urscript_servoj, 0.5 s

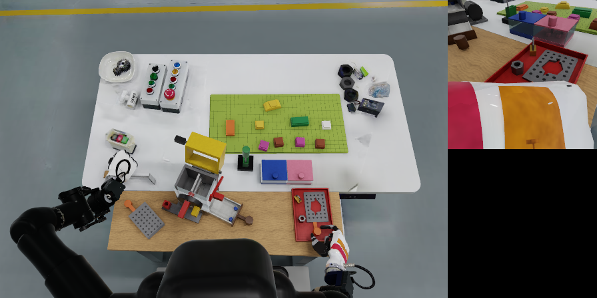R joints -42 -11 76 116 -105 -20 -29, 257 -310 30, 74 56 -38, 59 -80 -4, 34, tips -71 110 181, -80 172 201, -69 120 145, -87 120 134, -108 124 127. L joints -75 43 37 -81 115 3 25, 443 363 18, -5 33 -94, 94 -30 -15, 16, tips -1 144 169, 5 186 182, 17 144 132, 32 153 122, 53 161 116. Camera 19 -29 1207, 41 2 -91, 2 -100 -2
servoj([-0.7371, -0.1989, 1.3331, 2.0255, -1.8409, -0.3555, -0.5142]) # right
rq_move(164) # right
set_thumb([-0.071, 0.110, 0.181]) # right
set_index([-0.080, 0.172, 0.201]) # right
set_middle([-0.069, 0.120, 0.145]) # right
set_ring([-0.087, 0.120, 0.134]) # right
set_little([-0.108, 0.124, 0.127]) # right
servoj([-1.3034, 0.7511, 0.6508, -1.4195, 1.9999, 0.0538, 0.4429]) # left
rq_move(212) # left
set_thumb([-0.001, 0.144, 0.169]) # left
set_index([0.005, 0.186, 0.182]) # left
set_middle([0.017, 0.144, 0.132]) # left
set_ring([0.032, 0.153, 0.122]) # left
set_little([0.053, 0.161, 0.116]) # left

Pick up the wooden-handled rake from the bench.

servoj([-0.7512, -0.2212, 1.3687, 2.1352, -1.8627, -0.2861, -0.5783]) # right
rq_move(146) # right
set_index([-0.080, 0.171, 0.201]) # right
servoj([-1.3958, 0.8302, 0.6477, -1.5161, 1.9859, 0.0154, 0.3944]) # left
rq_move(253) # left
